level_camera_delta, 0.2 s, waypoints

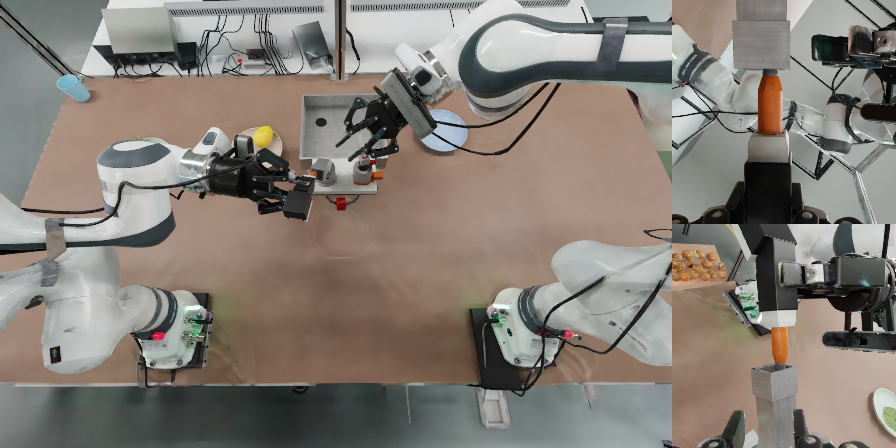R 19 508 362, -75 58 -33, -65 -52 56, 32. L -70 486 254, 98 0 -20, 12 -79 60, 28. Camera 937, -1 94 35, 100 1 0

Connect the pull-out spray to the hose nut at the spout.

R500500500500500500501 L512517519501500503472
